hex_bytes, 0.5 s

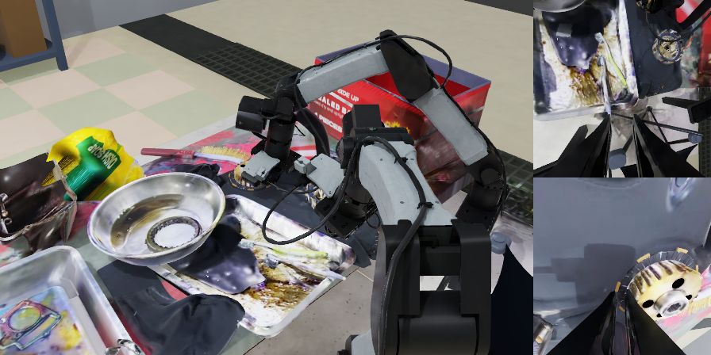R 11 723 1027, -14 98 14, -83 -19 52, 15. L 118 564 673, -14 88 45, 72 -22 66, 30. Camera 741, 0 57 82, 100 0 0

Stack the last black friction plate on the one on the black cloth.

8098B56376F787480EFFF800800800800800800B0A
